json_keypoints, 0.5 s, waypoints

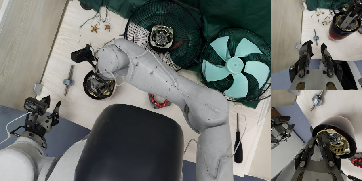R 271 193 122, -39 35 -85, 63 -57 -53, 7. L 191 306 128, 88 -7 -47, -8 -100 0, 26. Camera 135 -12 1321, 15 4 -99, 27 -96 0
{"right": {"points": [318.1, 150.5, 224.1, 262.2, 200.6, 129.4, 279.4, 184.9, 115.0]}, "left": {"points": [85.7, 315.2, 184.3, 189.5, 283.6, 128.0, 193.2, 329.3, 128.0]}}

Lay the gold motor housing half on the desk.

{"right": {"points": [310.1, 121.1, 285.0, 248.9, 159.6, 188.7, 263.3, 150.6, 178.0]}, "left": {"points": [85.7, 315.1, 184.4, 189.5, 283.3, 128.1, 193.3, 329.6, 128.1]}}
